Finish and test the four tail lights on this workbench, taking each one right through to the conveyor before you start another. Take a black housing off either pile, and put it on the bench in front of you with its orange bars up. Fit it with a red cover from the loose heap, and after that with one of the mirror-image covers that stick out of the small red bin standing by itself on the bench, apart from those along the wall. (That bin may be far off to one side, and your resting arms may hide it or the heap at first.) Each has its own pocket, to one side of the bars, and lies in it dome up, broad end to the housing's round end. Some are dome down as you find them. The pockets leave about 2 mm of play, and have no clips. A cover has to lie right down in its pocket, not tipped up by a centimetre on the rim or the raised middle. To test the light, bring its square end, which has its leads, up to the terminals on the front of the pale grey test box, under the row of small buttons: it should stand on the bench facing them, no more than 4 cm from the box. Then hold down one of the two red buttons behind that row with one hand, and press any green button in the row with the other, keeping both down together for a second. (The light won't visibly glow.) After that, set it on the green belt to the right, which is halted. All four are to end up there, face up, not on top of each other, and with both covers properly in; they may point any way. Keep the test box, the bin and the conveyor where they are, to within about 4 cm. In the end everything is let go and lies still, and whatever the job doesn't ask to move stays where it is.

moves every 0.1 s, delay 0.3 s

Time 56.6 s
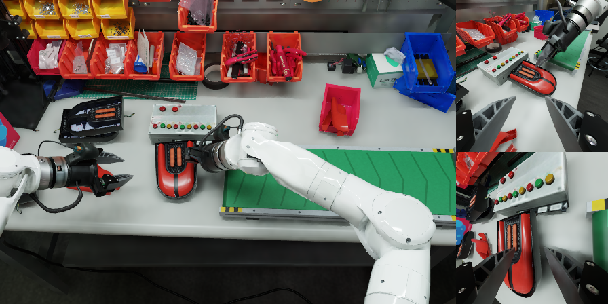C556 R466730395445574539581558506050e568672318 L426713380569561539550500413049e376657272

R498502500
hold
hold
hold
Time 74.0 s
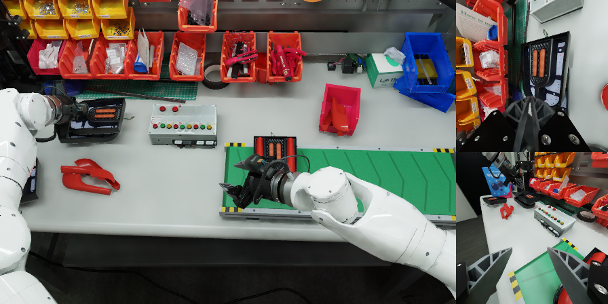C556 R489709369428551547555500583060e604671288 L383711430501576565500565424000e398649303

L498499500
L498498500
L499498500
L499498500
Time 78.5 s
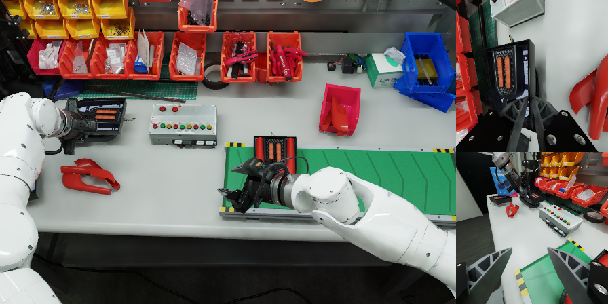C556 R489709368427551545553500585060e605671288 L388723420504587550492550414006e400650305

L507461500506502507495
L510466498509504512495
L514475494511506514495
L514482494511506515495
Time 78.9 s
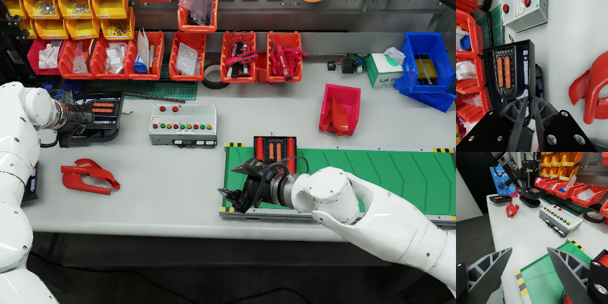C556 R489709368427551545553500585060e605671288 L389713420502586551491551415006e399646303

L515486493511505515495
L515486494511505515495
L515487493511506515495
L514487494511506516495e491500487
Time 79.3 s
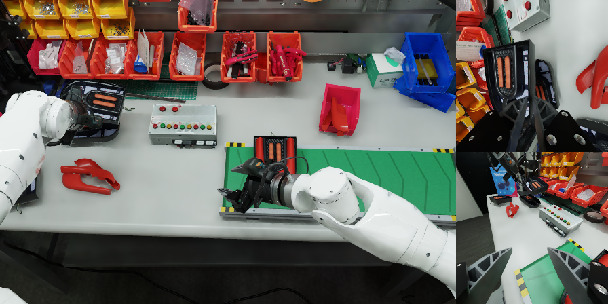C556 R489709368427551545553500585060e605671288 L393704419488576564474559424006e393638293

L514487494511505515495e492501490
L516487494511505514495
L515486495511505515495
L513488494511505516495
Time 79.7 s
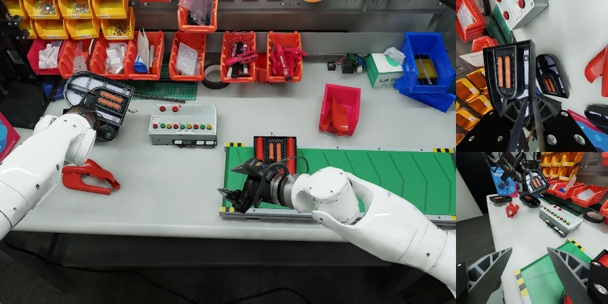C556 R489709368427551545553500585060e605671288 L398698417477561576454562436006e390636287

L514488494511506516495
L514489494511506515495
L513490495510507515495
L513492495510508515495
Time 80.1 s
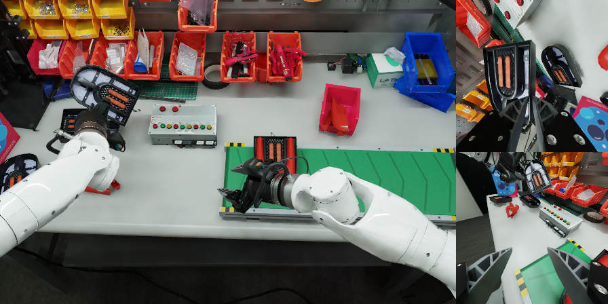C556 R489709368427551545553500585060e605671288 L403693415471542586437559450006e389635286

L512494495509510515495
L511498494508511514495
L509498495507511514495e493506495
L509499495507512514495e491508494
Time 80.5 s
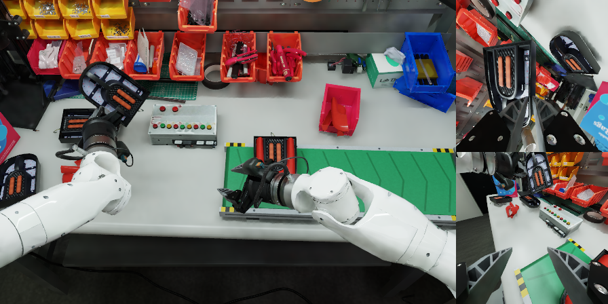C556 R489709368427551545553500585060e605671288 L409689414474523594420550466006e390634286

L507501495506512512495
L507502494506511513495
L507499495508511513495
L508498496508512513495e492510495
